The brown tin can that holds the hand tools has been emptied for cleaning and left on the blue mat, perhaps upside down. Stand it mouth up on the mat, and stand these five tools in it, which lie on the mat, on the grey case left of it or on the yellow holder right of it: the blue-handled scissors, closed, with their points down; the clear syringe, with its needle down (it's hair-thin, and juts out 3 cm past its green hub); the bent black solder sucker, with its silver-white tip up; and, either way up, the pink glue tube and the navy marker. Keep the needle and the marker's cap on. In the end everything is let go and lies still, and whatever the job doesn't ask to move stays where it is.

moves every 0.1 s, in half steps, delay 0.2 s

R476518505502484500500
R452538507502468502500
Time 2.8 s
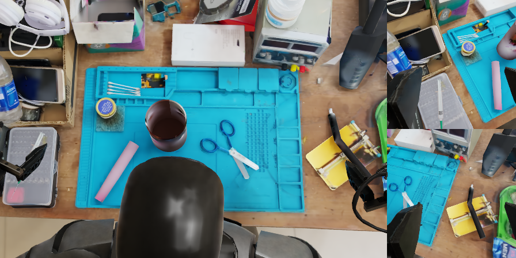C576 R568684281474561575595504529080e572676214 L430687289536559572590497457080e417683226

R457532508502470500500
R452534507502468498500
R444540507504462500500
R454532505504470500500
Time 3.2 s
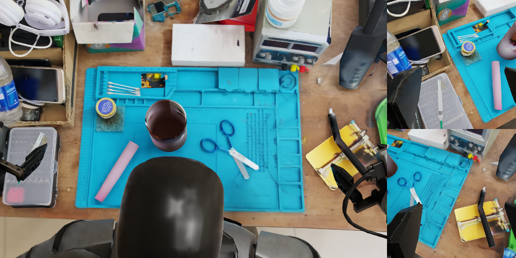C576 R563689282464560572591505542080e571679214 L430687289536559572590497457080e417683226

R452534505502468500500
R444540507502462498500
R432548506504452500500
R428550506504450500500
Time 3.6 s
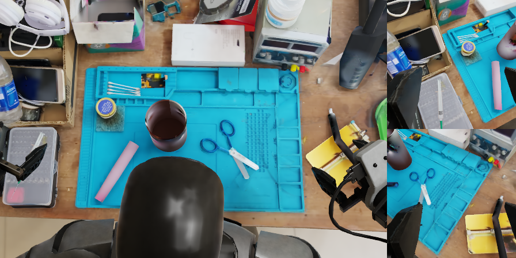C576 R556694283453558566583504555080e570682214 L430687289536559572590497457080e417683226

R428550504502450498493e511504523
R428548504502450498493e514500531
R430546502502450498488
R432544502504452498491
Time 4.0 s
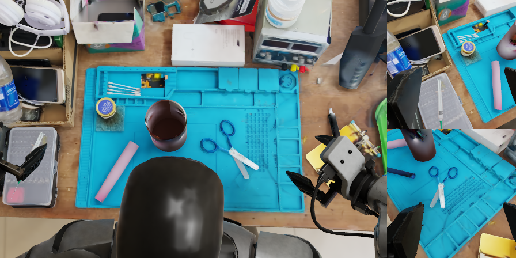C576 R543703284435557549562503578076e572685218 L430687289536559572590497457080e417683226

R432544496502452498487
R432542494500452496491
R432540492500452496487
R435540488500452496491
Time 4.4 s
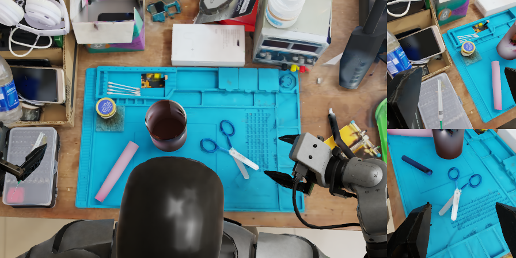C576 R532711286424558531538500593060e574686226 L430687289536559572590497457080e417683226

R435538486498452494487
R437536484498452494491
R435534484498452492490
R435536484496452492494
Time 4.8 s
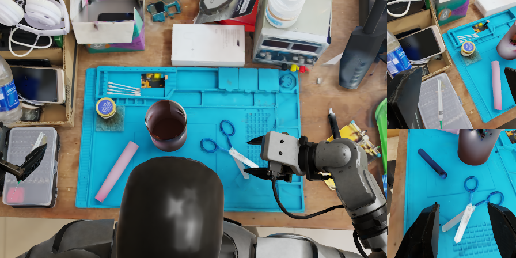C576 R523716286421559513514498599046e575688237 L430687289536559572590497457080e417683226

R439534484496454492500
R449530485496462492500
R461524486498468492500
R476512491500480494500
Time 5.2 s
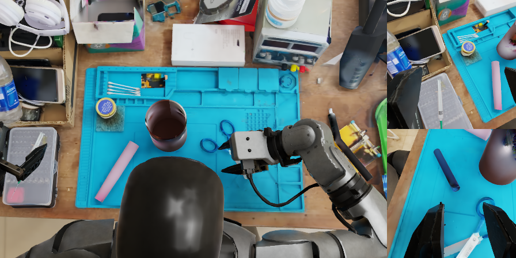C576 R510722285423563489484497599037e572694251 L430687289536559572590497457080e417683226

R478506493500484496500
R478502495500484498500
R474500497502482498500
R478502497502484498500
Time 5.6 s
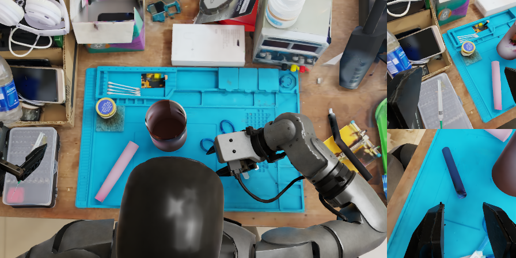C576 R506726284427566479472500596037e568696257 L430687289536559572590497457080e417683226

R482500497502486498500
R482498497502486498500e493490524
R482496497504486500500e493488524
R482496495504488500500
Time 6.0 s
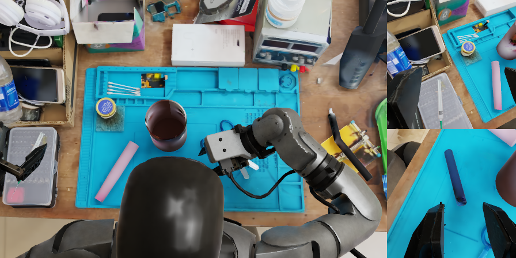C576 R503727284431567474465501594037e566697261 L430687289536559572590497457080e417683226

R486494493500492502500
R488490495502494504500
R492488498
R492488500502496504500
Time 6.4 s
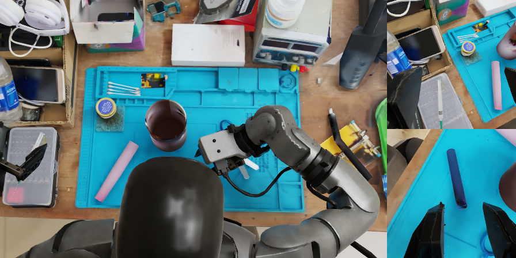C576 R502728284433568471461501592037e565696264 L430687289536559572590497457080e417683226

R492488498502496504500
R492488498502496504500
R492488498502496504500
R494492500
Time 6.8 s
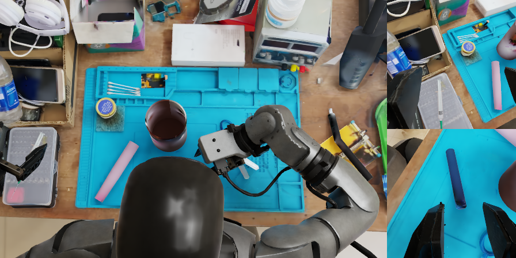C576 R501728284433568471461501592037e565696264 L430687289536559572590497457080e417683226

R496494500
hold
hold
hold
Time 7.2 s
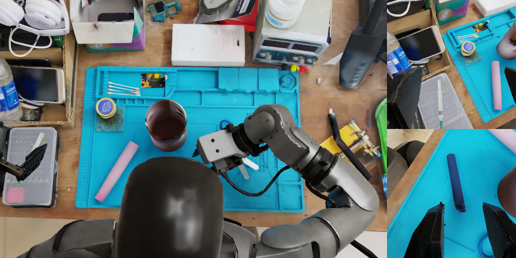C576 R501727284432567470460500592037e565696264 L430687289536559572590497457080e417683226

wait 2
R494530498
R488554495500498498500
R492552496
R496544496
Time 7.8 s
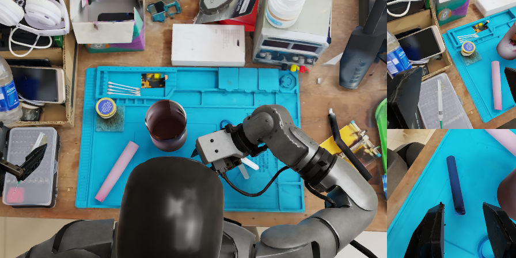C576 R499728283432566470459500591037e564697264 L430687289536559572590497457080e417683226

R496540494
R496532494
R500524496
R500514496502498498463
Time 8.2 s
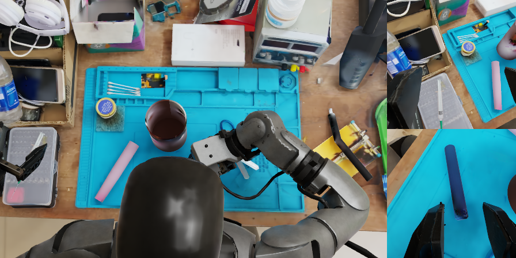C576 R498735283433567469459500591037e562700264 L430687289536559572590497457080e417683226

R500510496500500500463
R500506496500500500478
R500506496500500500486
R502506496500500498486
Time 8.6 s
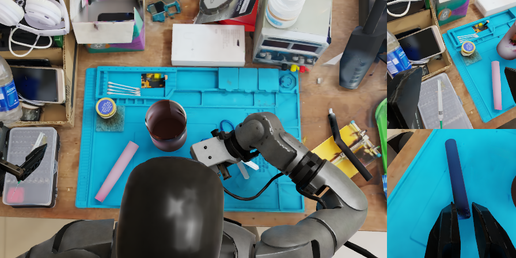C576 R498737283433567470459500591015e562700264 L430687289536559572590497457080e417683226

R502506496500500498486
R500492496
R502478496
R502458496
R500442500
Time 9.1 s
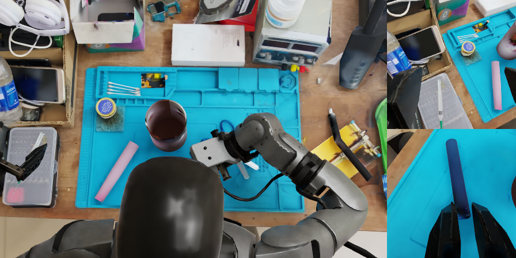C576 R498737283433568470459499591015e562701264 L430687289536559572590497457080e417683226

R498456500
R500476500
R502492500
R502494502
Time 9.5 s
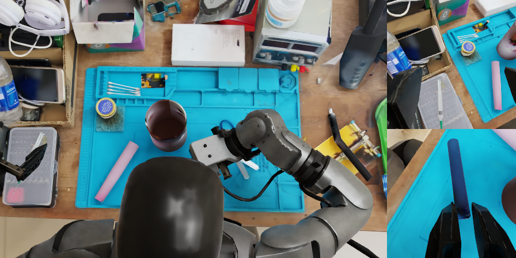C576 R498730282433568471459499591015e563698265 L430687289536559572590497457080e417683226

R500494502
R500494502
R500496502
hold
hold
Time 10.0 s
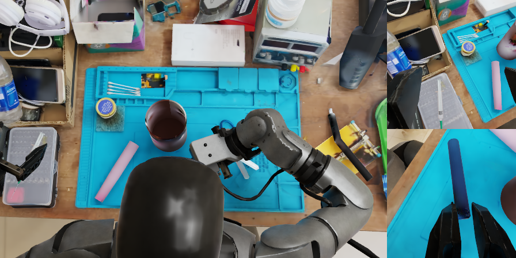C576 R498729282433568470459500591015e563698265 L430687289536559572590497457080e417683226

hold
R502484504514490501490
R502468508528482502490
R499458510538476502490
R499458510542476502490
R499458512542476502490
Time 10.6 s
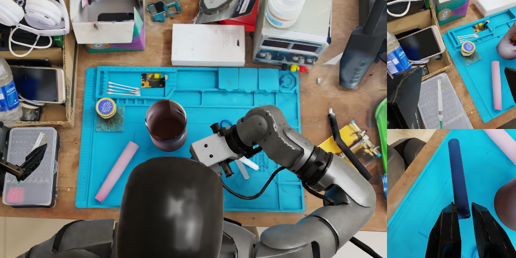C576 R498725283434570472453491588014e564696266 L430687289536559572590497457080e417683226

R499458512542478502490
R497458514542478502490
R499458514542478500490
R497456516542478500490e505466514
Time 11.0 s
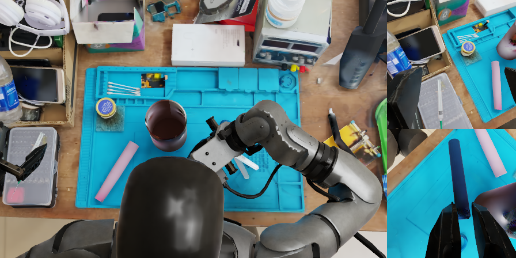C576 R498719284436574479443473577014e565692268 L430687289536559572590497457080e417683226

R497458516542478500490e505466514
R493460518540478500490
R491462516540478502490
R493460524542480500490
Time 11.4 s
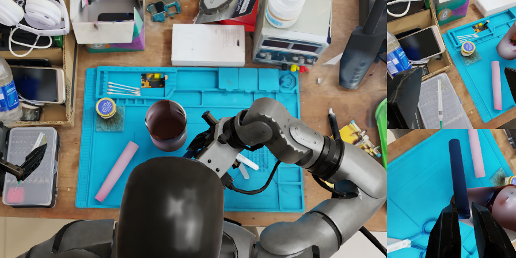C576 R497710287439578490432454557014e566686271 L430687289536559572590497457080e417683226

R493460524542480500490
R491460525542480500490
R491462525542480500490
R488462527542480500490e495472512
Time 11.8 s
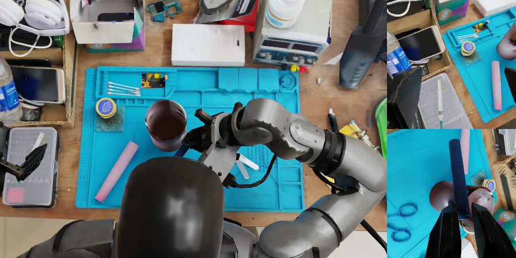C576 R496703289439579499426443537014e565683273 L430687289536559572590497457080e417683226

R488460527542480500490e495470512
R489464525540482500490
R491468524540482500490
R491468525542482500490
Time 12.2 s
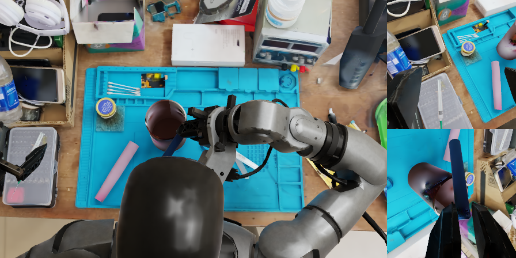C576 R493695293438577512423437507014e564677276 L430687289536559572590497457080e417683226

R489464525542482500490
R487468523542482498490
R489470521542482498490
R491478520542482496490
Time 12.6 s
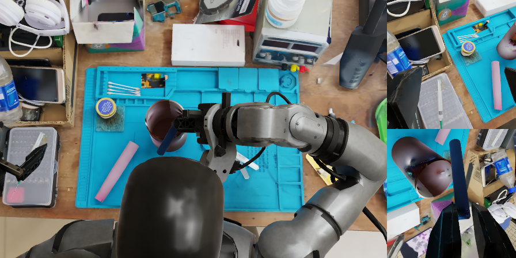C576 R491689295436574522423439482014e563675277 L430687289536559572590497457080e417683226

R491482520542482496490
R491488520542482496490
R491492520542482494490
R491496518542482494490
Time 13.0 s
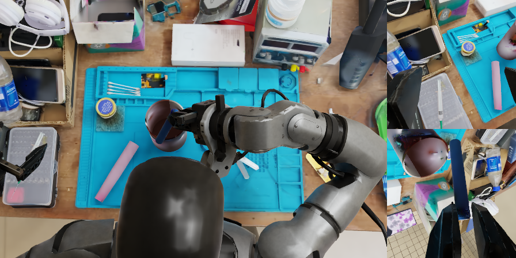C576 R490686297435569532425448458014e561673278 L430687289536559572590497457080e417683226

R491500516543482492490
R493504516543482492490
R495510516543482490490
R495512516543482490490
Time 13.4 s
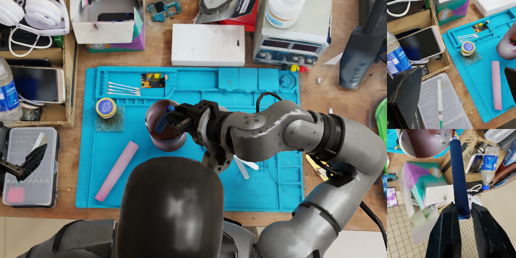C576 R488685299433562540430464438014e560674279 L430687289536559572590497457080e417683226

R495514516543482490490
R493532518525488483490
R491550520507492474490
R489572521490498467490
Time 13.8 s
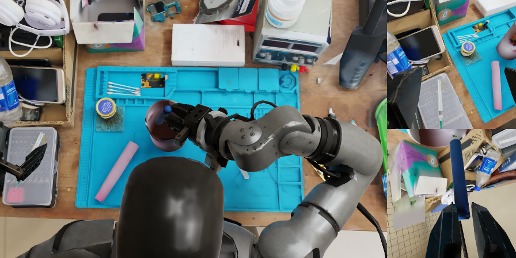C576 R487688300431556545438485423014e559676280 L430687289536559572590497457080e417683226

R489584525482504465490
R495562522485506475490
R493558522485504475490
R491556524485504475490
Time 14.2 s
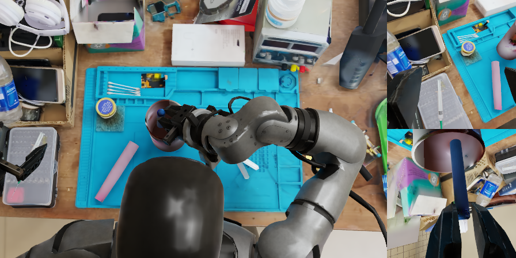C576 R484698301440569539439492421014e554677283 L430687289536559572590497457080e417683226

R489556521487504477490
R497550520491504483490
R499542516495504488490
R499534514496502492490
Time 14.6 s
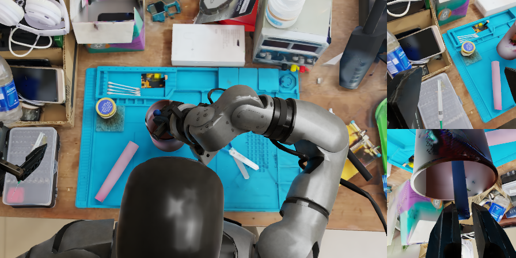C576 R482706303449579534438493422014e548676286 L430687289536559572590497457080e417683226

R499530512498502494490
R499526510498502494490
R500518508
R500516506
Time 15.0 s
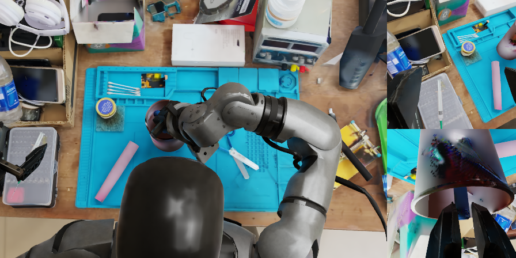C576 R482713305453583532437494423014e545678287 L430687289536559572590497457080e417683226

R500516506
R500518504
R502516506
R500512504
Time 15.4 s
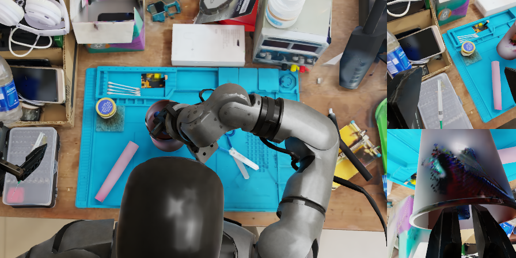C576 R482715305455584531436494423014e545679287 L430687289536559572590497457080e417683226

R500508504502500500514
R498504504502500500512
R498502504500500500509
R500502504
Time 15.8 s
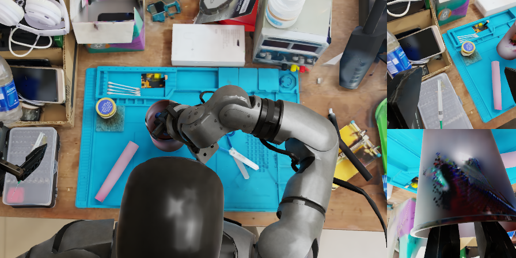C576 R482717305455584531436495423020e545681287 L430687289536559572590497457080e417683226

R500502504
hold
hold
hold
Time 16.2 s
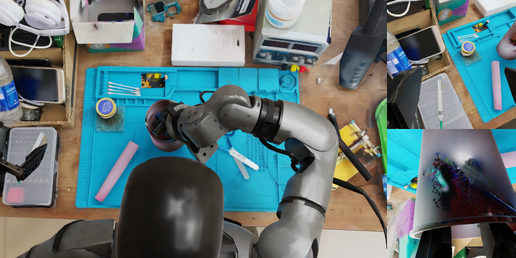C576 R482718306455584531436494423025e545681287 L430687289536559572590497457080e417683226

hold
hold
R504484496 L498518504487496509500
R508470492 L495538510475492521500
R517446483 L491554510466490528494
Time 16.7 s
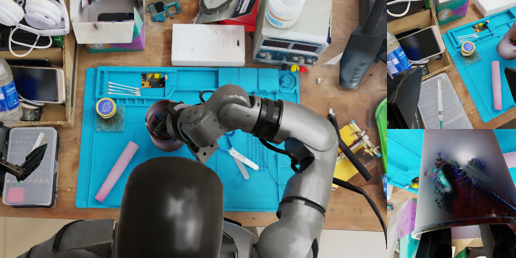C576 R482718306455584531436495423025e545681287 L430687289536559572590497457080e417683226

R523430479 L490560507464490528494
R517448483 L494542504477494517500
R525452483498500504500 L494538506479494517473
R541450488 L488546507475492523474e497464524
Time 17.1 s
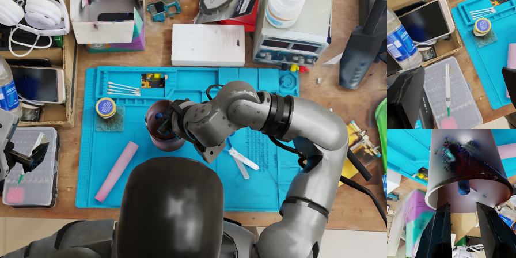C576 R485709304456584533436496423025e548674286 L428696291521577560592504462075e415676231

R535458492 L494536504479494517486
R537486492 L494534506483494513472
R544508495 L492532508485494513474
R552512501 L494538508481496515486
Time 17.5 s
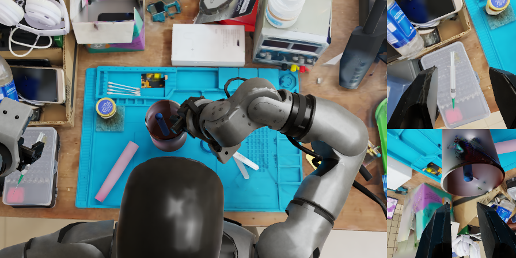C576 R491702303456583534435496424025e553670285 L427703291510586550593510464049e414671234

R538508502 L494528506487496509500e503468514
R520502503 L494524508489496509500e505468514
R508500502 L495514518495496510500
R504498502 L503506526500498508500
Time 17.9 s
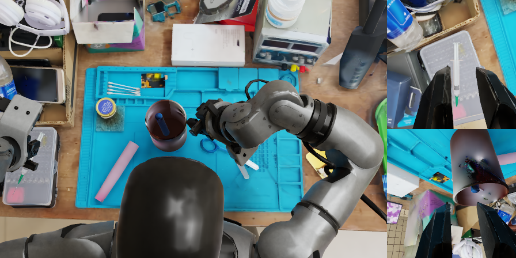C576 R498704303455583532436494423025e559672281 L425709292501592540593514465023e414667238

L497508516498496506500
L498510508496496504500
L496510506496496504500
L498510506496498504500
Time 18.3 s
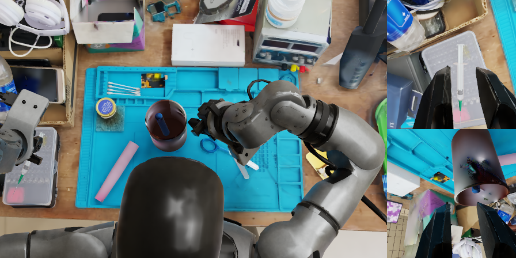C576 R499704303455583532437495423025e559672280 L424713294494594534592518465023e415664243

L498510506498498504500
L498508506498498504500
L498502506
L500498504
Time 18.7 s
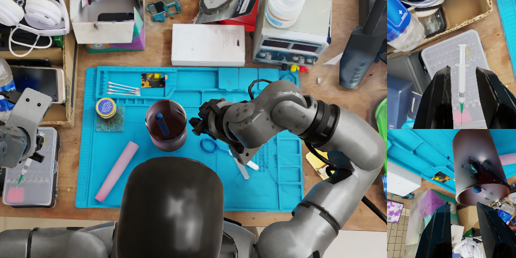C576 R499704303455583532436495423025e559672280 L424715294491595531592520465023e415663245

hold
hold
hold
hold
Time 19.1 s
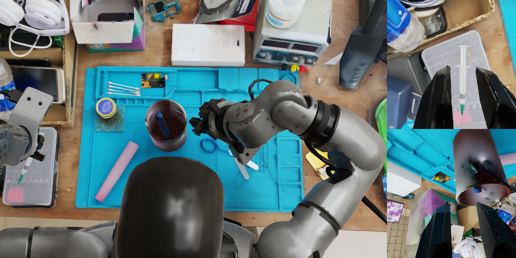C576 R499704303455583532436495423025e559672280 L424716295490595530592521465023e415663246

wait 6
L496530506500498500500
L493556510
L492552508
L496540506
L498536504
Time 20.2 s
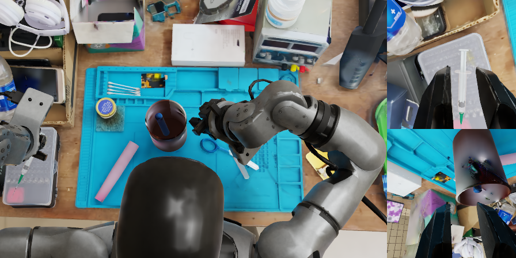C576 R499704303455583532436495423025e559672280 L423719296491595530592520467023e415663247

L498530500
L498520500
L498512498500500502477
L498508498500500502477
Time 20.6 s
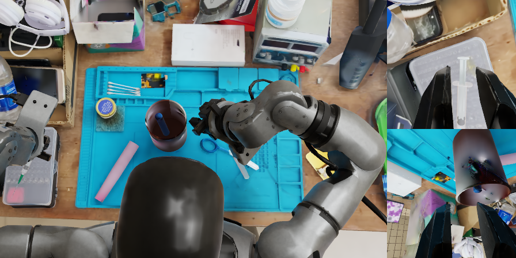C576 R499704303455583532436495423025e559672280 L423725297491595531592520467023e415663248

L500506496500500502491
L500506494
L500506494
L500504494
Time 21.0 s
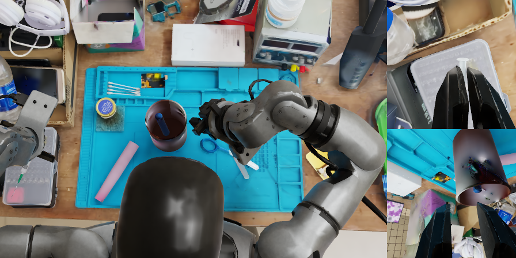C576 R499704303455583532436495423025e559672280 L423726297490594532592521468006e415663248

L500490494
L500476494
L500456496
L502440506
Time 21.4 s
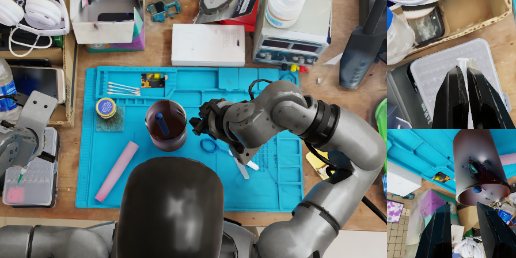C576 R499704303455583532436495423025e559672280 L423726296489595531592521467006e415663248

L500456506
L500476504
L502490504
L502492506
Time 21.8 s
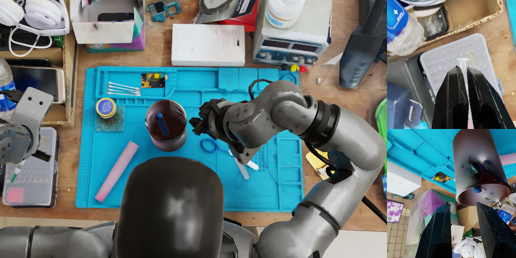C576 R499704303455583532436495423025e559672280 L423719296489595530592521467006e415663247

L500492508
L500492508
L500494506
L500496504
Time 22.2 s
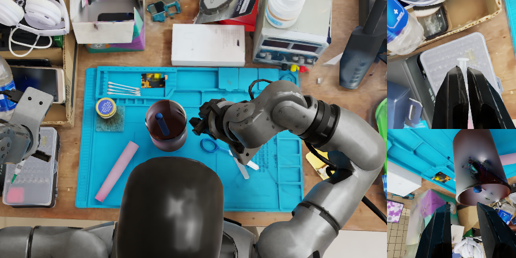C576 R499704303455583532436495423025e559672280 L423719296490595530592521467006e415663247

hold
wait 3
L516488503511506491496
L530474506521510479496
L539466510532516474496
